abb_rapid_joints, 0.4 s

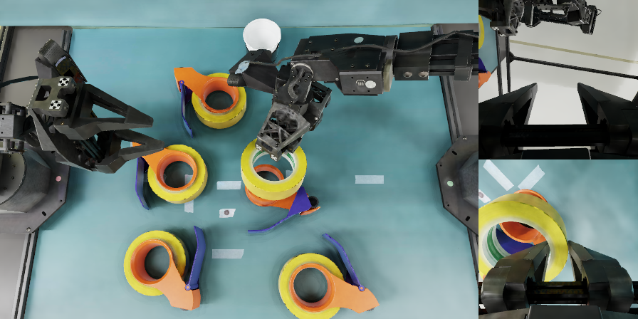R joints -17 16 10 14 68 18, 60 -73 100, -23 2 -97, 76 -63 -19, 20. L joints 3 -38 62 13 -25 -113, 6 127 304, -1 -100 -1, 19 -1 98, 50. Camera -135 -4 679, 28 4 -96, 1 -100 -4
T_ROB_R: MoveAbsJ [-16.7,15.5,9.6,14.4,67.9,17.8], vmax, fine, tool0;
T_ROB_R: g_MoveTo 20.0;
T_ROB_L: MoveAbsJ [3.2,-38.1,62.3,12.9,-24.6,-112.6], vmax, fine, tool0;
T_ROB_L: g_MoveTo 49.5;

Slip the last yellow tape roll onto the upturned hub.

T_ROB_R: MoveAbsJ [-16.1,16.1,8.1,15.6,67.4,17.8], vmax, fine, tool0;
T_ROB_R: g_MoveTo 0.0;
T_ROB_L: g_MoveTo 49.8;
